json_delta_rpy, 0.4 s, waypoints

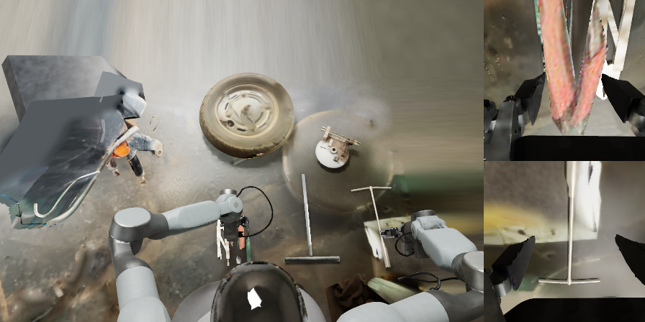R 336 -582 120, 14 0 -99, -5 100 0, 85. L 388 36 90, 0 -8 -100, 3 100 -8, 61. Camera 70 24 1612, 37 -1 -93, -3 -100 0

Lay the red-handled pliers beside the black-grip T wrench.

{"right": {"position": {"x": -0.5, "y": 1.2, "z": -1.3}, "rotation": {"roll": 0.2, "pitch": 0.0, "yaw": 0.1}, "grip": 0.93}, "left": {"position": {"x": -11.8, "y": -64.4, "z": -6.5}, "rotation": {"roll": -0.8, "pitch": -0.2, "yaw": -0.6}, "grip": 0.22}}
